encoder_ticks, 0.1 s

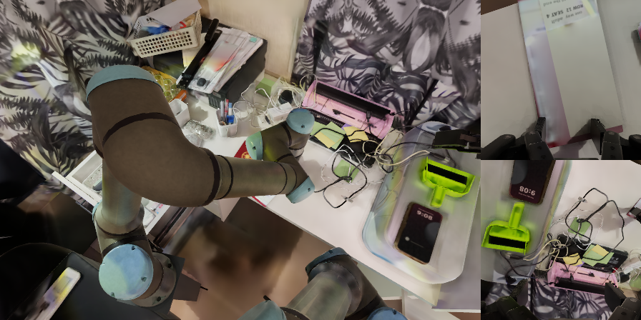R joints 44 -127 111 -95 -69 -40, 373 -362 416, 49 2 -87, 2 100 3, 87. L joints 39 -65 109 -135 -91 -12, 459 -45 12, 0 0 -100, 62 79 0, 54. Camera -10 20 873, 49 11 -87, 22 -98 0
2552,599,3312,966,1259,1598,87,2495,1308,3287,515,1018,1915,54

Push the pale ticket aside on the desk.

2552,599,3312,966,1259,1598,87,2480,1293,3313,503,1018,1963,54
